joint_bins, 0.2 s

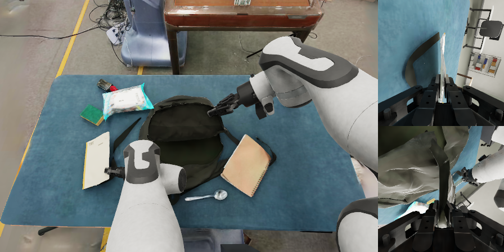R joints -30 21 27 -113 47 105 52, 546 -111 226, -18 82 -55, -76 24 61, 11. L joints 88 -30 -117 -153 49 133 65, 370 281 87, 18 88 -45, -7 46 88, 6. Camera 215 -40 855, 40 2 -91, 0 -100 -2

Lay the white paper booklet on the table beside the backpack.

128 128 128 128 128 128 128 0 143 112 115 136 124 136 128 1
